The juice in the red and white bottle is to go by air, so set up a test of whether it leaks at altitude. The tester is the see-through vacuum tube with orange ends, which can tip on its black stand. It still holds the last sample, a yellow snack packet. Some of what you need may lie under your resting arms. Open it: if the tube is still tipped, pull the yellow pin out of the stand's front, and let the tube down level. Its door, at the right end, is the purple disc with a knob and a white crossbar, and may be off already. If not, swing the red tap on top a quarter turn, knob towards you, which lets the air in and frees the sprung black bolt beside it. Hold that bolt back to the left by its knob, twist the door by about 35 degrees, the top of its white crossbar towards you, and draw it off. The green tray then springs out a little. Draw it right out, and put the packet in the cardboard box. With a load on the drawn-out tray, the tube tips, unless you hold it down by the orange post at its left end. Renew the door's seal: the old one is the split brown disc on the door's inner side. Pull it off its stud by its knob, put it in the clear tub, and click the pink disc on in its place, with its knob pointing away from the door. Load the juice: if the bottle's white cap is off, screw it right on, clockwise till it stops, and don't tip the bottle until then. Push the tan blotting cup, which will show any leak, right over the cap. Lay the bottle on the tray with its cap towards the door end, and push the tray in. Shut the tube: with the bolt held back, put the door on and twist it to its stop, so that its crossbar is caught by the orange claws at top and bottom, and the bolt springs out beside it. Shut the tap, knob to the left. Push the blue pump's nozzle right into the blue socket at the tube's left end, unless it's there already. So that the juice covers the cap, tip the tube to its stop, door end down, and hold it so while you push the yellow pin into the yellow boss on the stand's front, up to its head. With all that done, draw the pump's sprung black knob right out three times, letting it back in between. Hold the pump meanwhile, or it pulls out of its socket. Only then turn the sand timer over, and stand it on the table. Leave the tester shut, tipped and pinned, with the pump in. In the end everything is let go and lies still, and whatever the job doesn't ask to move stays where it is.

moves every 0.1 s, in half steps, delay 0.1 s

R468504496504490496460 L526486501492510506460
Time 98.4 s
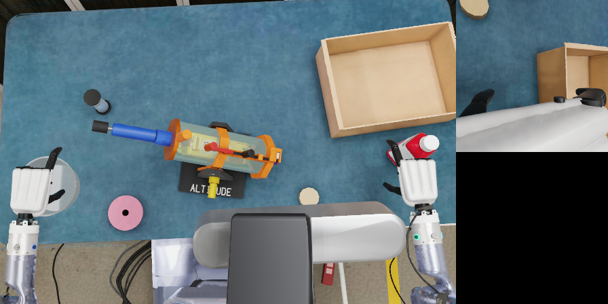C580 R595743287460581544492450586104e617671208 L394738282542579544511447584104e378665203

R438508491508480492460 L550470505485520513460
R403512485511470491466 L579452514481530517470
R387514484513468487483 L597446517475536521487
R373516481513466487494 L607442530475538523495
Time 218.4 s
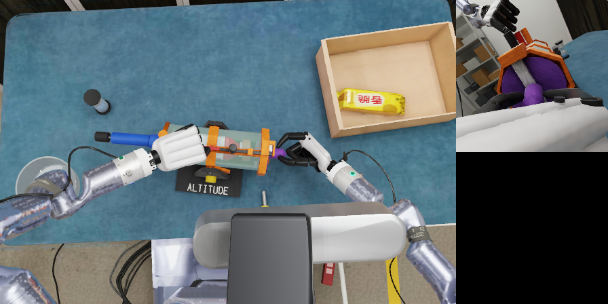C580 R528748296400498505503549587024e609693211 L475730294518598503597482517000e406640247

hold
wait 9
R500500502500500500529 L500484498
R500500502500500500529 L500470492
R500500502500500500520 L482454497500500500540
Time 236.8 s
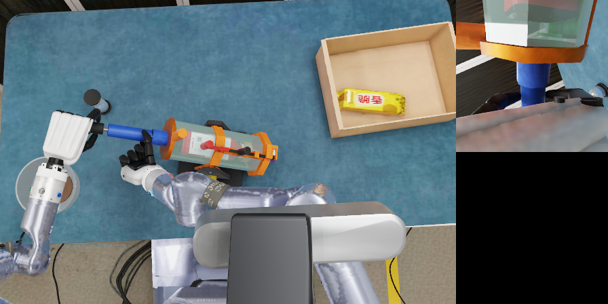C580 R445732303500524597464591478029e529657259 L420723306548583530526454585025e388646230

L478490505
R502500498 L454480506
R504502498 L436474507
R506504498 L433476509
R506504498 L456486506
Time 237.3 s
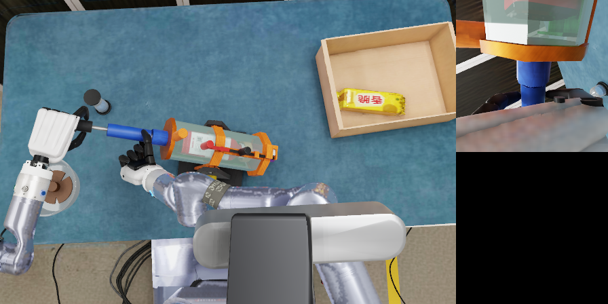C580 R445732303500523597463590478029e529657259 L413719306550582529526454585025e388644229

R504504498 L476494503
R504506498 L486498501
R504506498 L488498501
R504504498 L488498501
R504504498 L490498501
R504504498 L490498501
R504504498 L490498501
R504504498 L490498501
R504504498 L490498501
R504504498 L490498501
R504504498 L490498501
R504504498 L490498501
R504504498 L490498501
R504504498 L490500501
R504504500 L512508501
R502504500 L536516498
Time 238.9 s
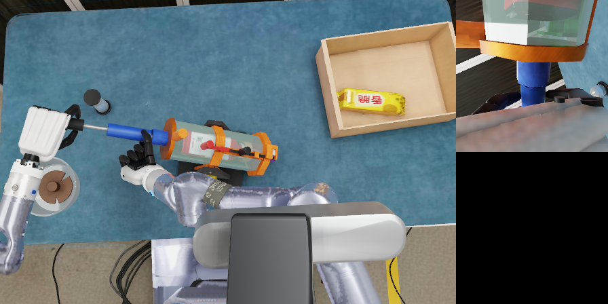C580 R445732303499523597463590478029e529657259 L411719307548582531526453585025e387643228

R500502500 L552522495
L556522495
L534512498
L512504501
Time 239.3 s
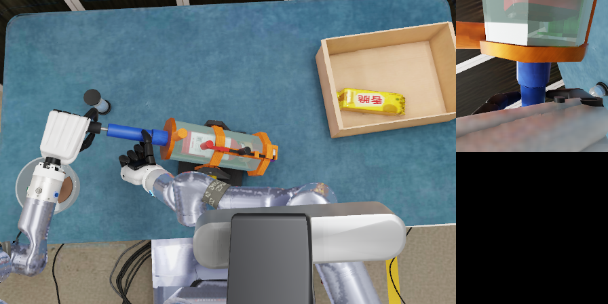C580 R445732303500524597463590478029e529657259 L420723306547583531526454585025e388646230

L480490503
R502502498 L456482504
R504502498 L440476507
R504504498 L440476507
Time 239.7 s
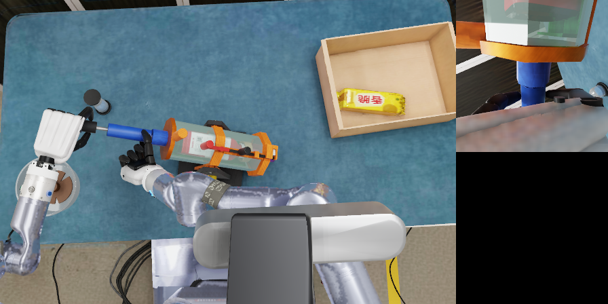C580 R445732303500524597463590478029e529657259 L415721306549582530525454585025e387645229

R504504498 L462486504
R504504498 L482494501
R506504498 L490498501
R506504500 L490498501
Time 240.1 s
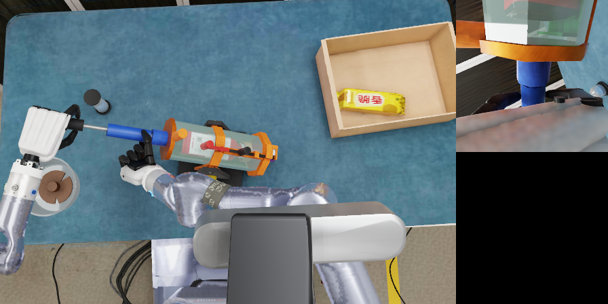C580 R445732303500523597463590478029e529657259 L410718307549582530526454585025e387643227

R506504500 L490498501
R506504500 L490498501
R506504500 L490498501
R506504500 L490498501
R506504500 L492498502
R506504500 L492498502
R506504500 L492498502
R506504500 L492498502
R506504500 L492498502
R504504500 L514508501
R502504500 L538516498
L556522495
R500500500 L558522495
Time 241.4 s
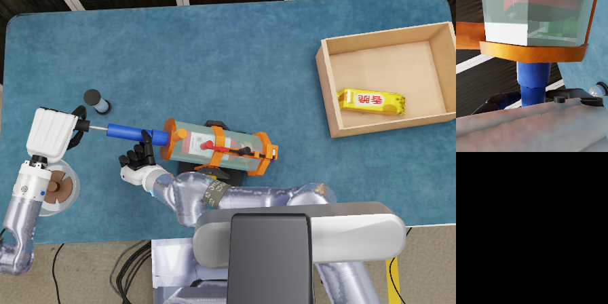C580 R445732303500524597463590478029e529657259 L414720306547583531526454585025e387644228

L538512498
L516504499
R502502500 L482490501
L458482504
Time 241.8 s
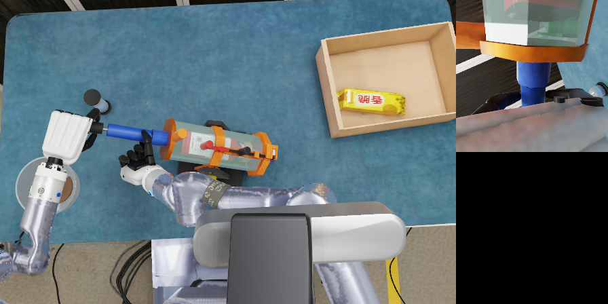C580 R445732303500524597463590478029e529657259 L419722306548583530526454585025e388647230

R504502500 L444476507
R506502500 L444478507
R506502500 L466486504
R506504500 L488494501
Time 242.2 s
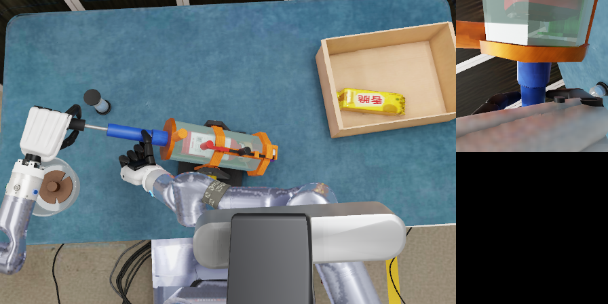C580 R445732303499523597463590478029e529657259 L410718307549582530526454585025e387643227

R506504500 L492498502
R506504500 L492498502
R506504500 L492498502
R506504500 L492498502
R506504500 L492498502
R506504500 L492498502
R506504500 L492498502
R506504500 L492498502
R506504500 L492498502
R506504500 L492498502
R506504500 L492498502
R506504500 L516508499
R504504500 L538516496
R504504500 L556522495
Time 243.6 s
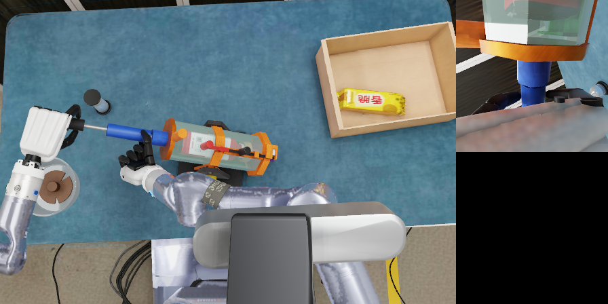C580 R445732303499523597463590478029e529657259 L412719307547583531526453585025e387643227

R504504500 L558522495
R506504500 L538514498
R504502500 L516504499
L504500500
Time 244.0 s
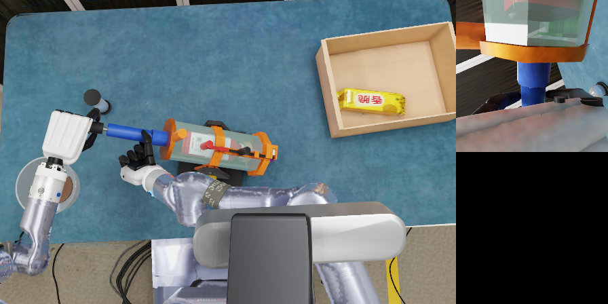C580 R445732303500524597463590478029e529657259 L420723306547583531526454585025e387647230

hold
L504500500
L504500500
L504500500
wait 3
R502502500500500500530 L502498500502502498529
R502502500500500500530 L502498500502502498529
R500500500500500500518 L502500498500502502517
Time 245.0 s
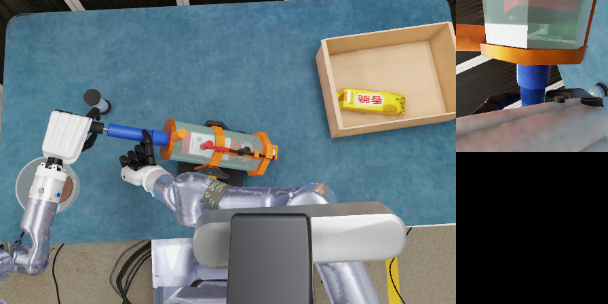C580 R446732303500524597464590478040e529657259 L420722306548582532525453584036e387648230

R496496502500500500506 L506504496498502502505
R496494504 L506504496
R492492502 L504504498
R492494502 L504504498
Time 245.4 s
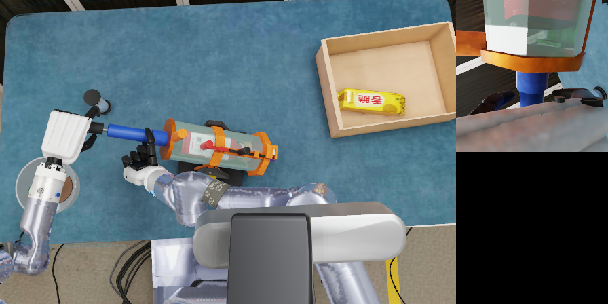C580 R447733303501525597465591477048e529657259 L420722306548582532525453584043e387647230

R491490485 L496490492
R492484468 L489476487
R495476446500500506500 L469468486496496496522
R499472436496504508500 L457468488493490490522
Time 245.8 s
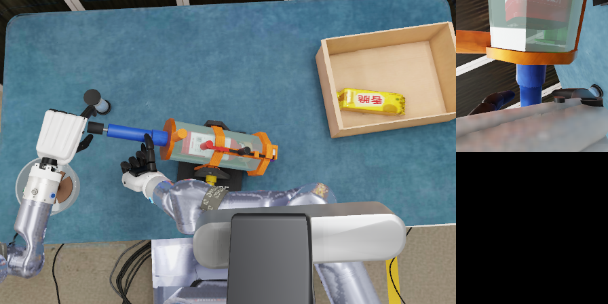C580 R447732298503527596463590476048e529655259 L418718305549581532524452585048e387644228

R515464437477514513500 L441504509485478477512
R531458444461526520500 L432540531480468465505
R546458462457532522500 L440570543476464461500
R551464473457532522500 L453584548476464461500
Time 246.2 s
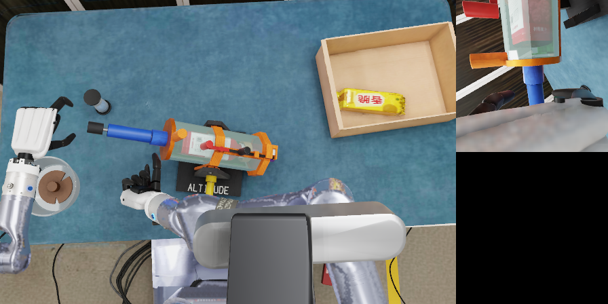C580 R454726284515550585449577463049e538649260 L403722310560572535493461592061e387644228

R559466485457536520500 L471600553476464461500
R563466491457538518500 L479610557476466461500
R568466500459542516500 L489612556476468459500
R572468506461544514500 L491610554478468461500
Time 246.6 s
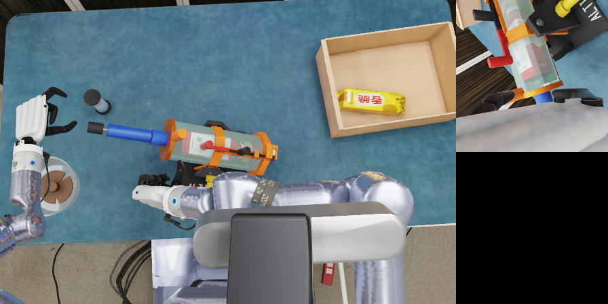C580 R468720281529577557429557459049e554647262 L396742323569558543460482590061e390656235

R579470514467546514500 L498592544480474469500
R587472519469550514500e591506487 L500574532483480473500
R599474527475552515500e599506477 L503538516491490485500
R605474531481554515500 L508518500494500496500
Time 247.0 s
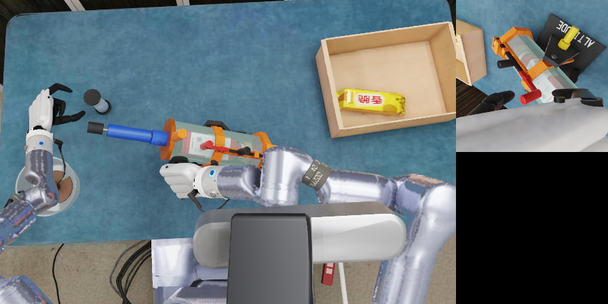C580 R487716283536590524412542476049e572646258 L394756330572550549444499583061e394666240

R612474536493556518500 L508504498
R616472538501556520500 L506504496
R620472538509554522500e615488408 L506504496
R616470536515554525500e606492391 L504504496
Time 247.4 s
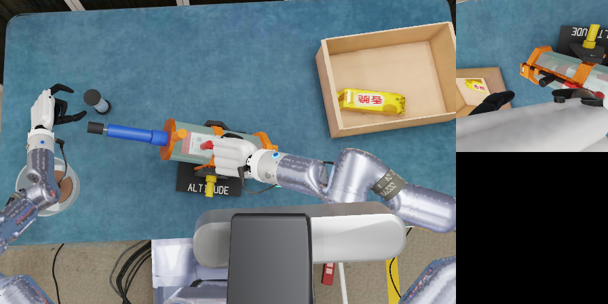C580 R509712288531595506405531509049e592644247 L394756330572549549444500583061e394666241

R609470530517548527500 L504504496
R601470523517542527500 L502502498
R589472517509540526500
R577472512503536526500
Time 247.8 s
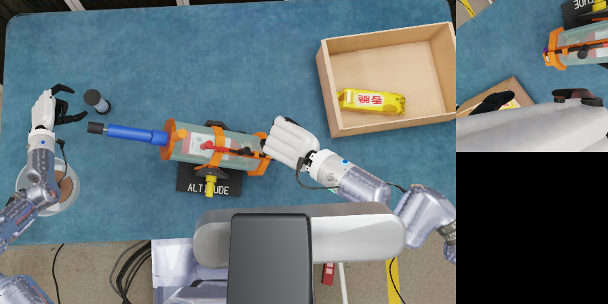C580 R533707292512599503412509547049e610642223 L395756330572550548445500583061e394666241

R558476509499526522500
R542482506495520516500
R520486509497512510500
R508490508
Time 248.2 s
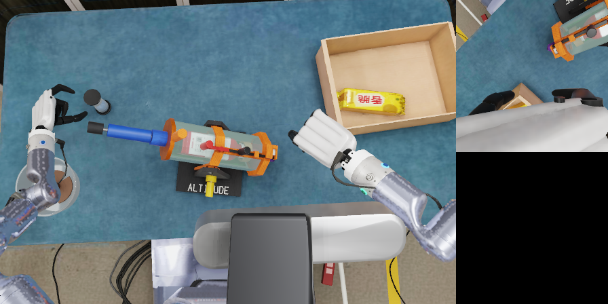C580 R542704293500600498420501560049e613642212 L395756330573550548445500583061e394666241

R502492506
R500492508
R500492508
R500494508
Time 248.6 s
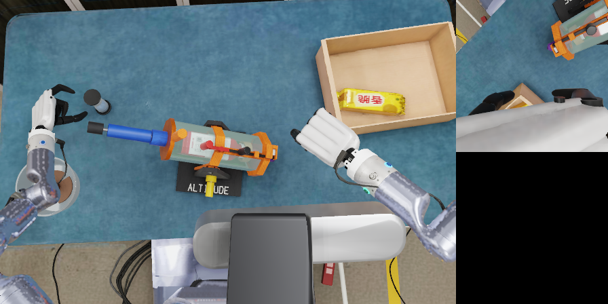C580 R542704293500600499420501560049e613642212 L395756330573550547445500584061e394666241

R500494506
R500494506
R500494506
R500494506
R500494506
R500494506
R500494506
R500494504
R500496504
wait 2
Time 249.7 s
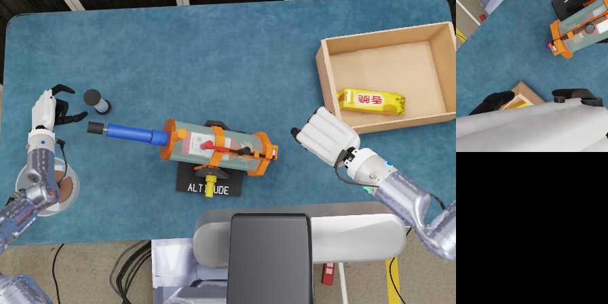C580 R542704293500600500420500560049e613642212 L395756330573550547445500584061e395667241

hold
L512508507
L521516513
L531520518
L529520518
L527518517
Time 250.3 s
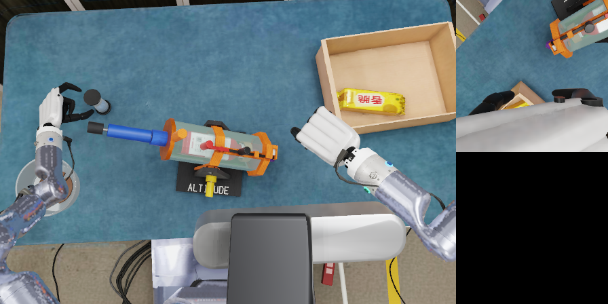C580 R542703294500600500420500560049e613642212 L400759333573550547445500584061e397670243

L527520517
L517512511500498500460
L508506502500498500460
L498502500502500500483
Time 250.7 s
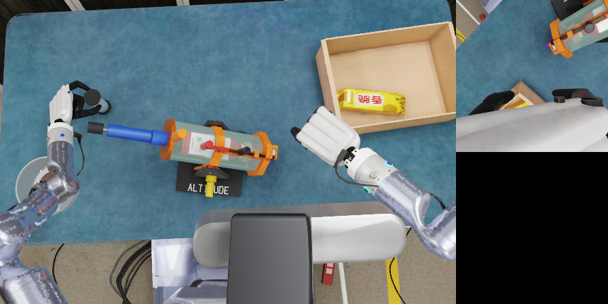C580 R542703294500600500420500560049e613642212 L403762335572550548445500583039e400672245

L500502500500500500492
L500502500500500500492
L500500500500500500492
hold
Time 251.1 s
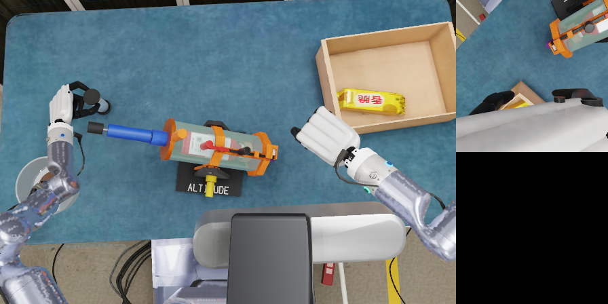C580 R542703294500600500420500560049e613642212 L403762335572550548445500584034e400672245

hold
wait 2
L498482498500500502490
L498466496500502506490
L487454473503516524490
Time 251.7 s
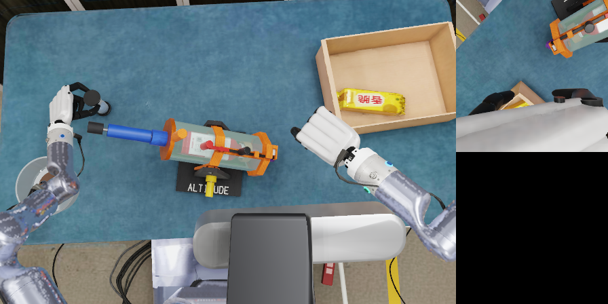C580 R542703294500600500420500560049e613642212 L404760334572551547446500584034e400670245

L477456445502528542490
L471472432501530550490
L475482435503530552490
L485494437501530552490
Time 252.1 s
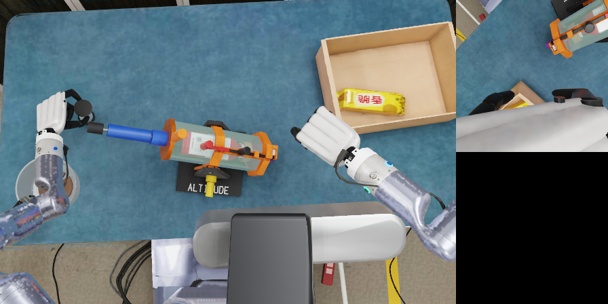C580 R542703294500600500420500560049e613642212 L400754323561571534465486593034e396661243

L489500441499530552490
L499508450497528552490
L506512458497528552490
L520518463495528552490
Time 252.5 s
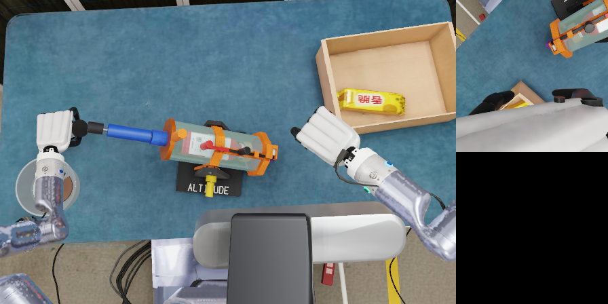C580 R542703294500600500420500560049e613642212 L398755311534592522493480598034e396660243

L526524465493526552490
L538528470489524552490
L542530472487524551490
L551530475485526549490
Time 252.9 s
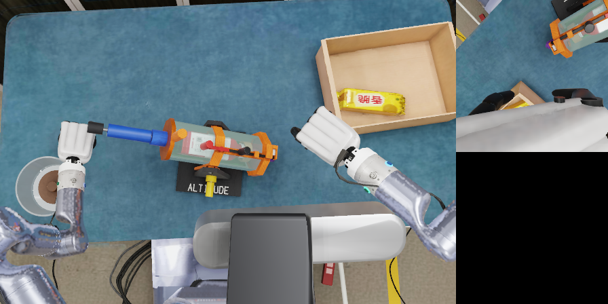C580 R542703294500600500420500560049e613642212 L402760304497599511519489598034e403664249

L555532475485526549490
L561536477483526549490
L563542475481524549490
L553542481486520537490
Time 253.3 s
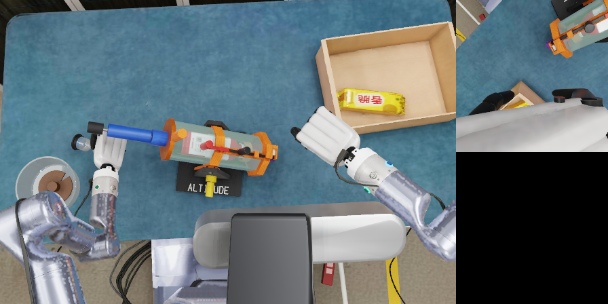C580 R542703294500600500420500560049e613642212 L413767299461592504537512592035e417671255

L545540486489516527490
L520532493493510516490
L512530497498504504490
L500524500
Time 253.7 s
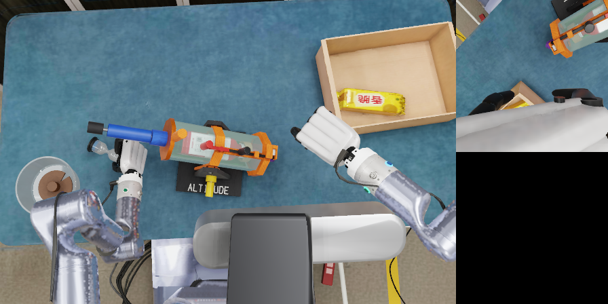C580 R542703294500600500420500560049e613642212 L419774297445584503543525587035e428679257

L502522496
L500512498
L502506498
hold
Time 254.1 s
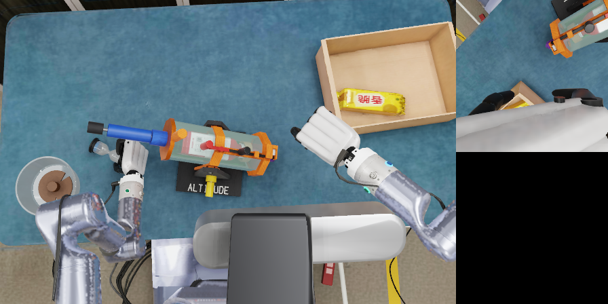C580 R542703294500600500420500560049e613642212 L419777296445584502543526587035e428681256

hold
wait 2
L500500500500500500537
L500500500500500500537
L500500500500500500521
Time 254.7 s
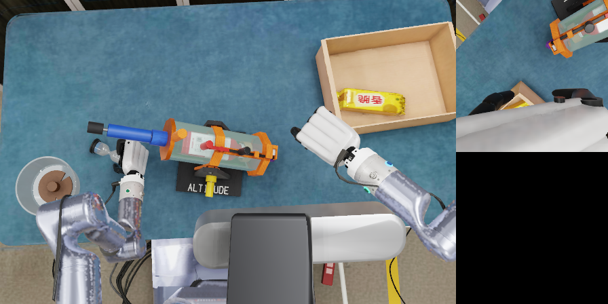C580 R542703294500600500420500560049e613642212 L420777296445584502543526587059e428682256

L500500500500500500507
L500500500500500500505
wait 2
L500484500
L500468500
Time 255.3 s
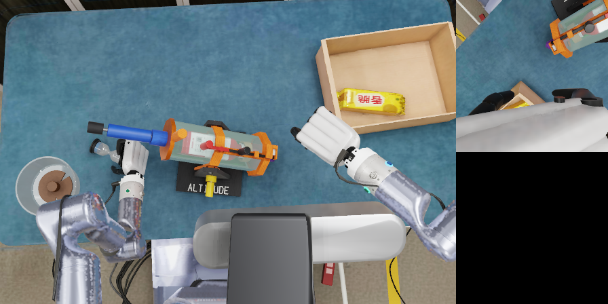C580 R542703294500600500420500560049e613642212 L420777296445584502543526586061e426678257

L489454511495494478500
L479454517490490457500
L463456518488490453500
L460470506485492451500
